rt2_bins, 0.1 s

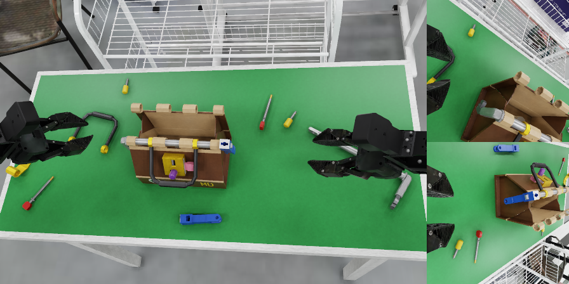R 472 -249 163, 25 72 -65, 97 -19 16, 35. L 505 249 170, 51 -43 -75, -82 -49 -28, 29. Camera 157 -198 915, 40 19 -90, 10 -98 -16

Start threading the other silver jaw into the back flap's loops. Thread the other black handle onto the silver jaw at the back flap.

0 129 118 125 123 131 123 157 130 132 126 125 128 136 176
